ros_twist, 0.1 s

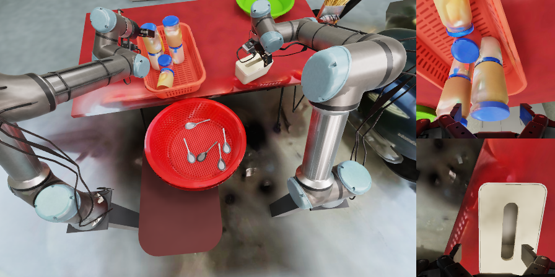R 656 -324 124, 12 -23 -97, 89 45 0, 88. L 738 240 258, 67 -20 -71, 28 96 -1, 88. Camera -154 3 928, 44 -2 -90, -8 -100 -1

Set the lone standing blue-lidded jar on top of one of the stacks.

right_twist: {linear: {x: 0.000, y: 0.000, z: 0.000}, angular: {x: 0.00, y: 0.00, z: 0.00}}
right_gripper: {position: 0.088}
left_twist: {linear: {x: -0.005, y: -0.073, z: -0.163}, angular: {x: 0.04, y: 0.18, z: 0.73}}
left_gripper: {position: 0.088}
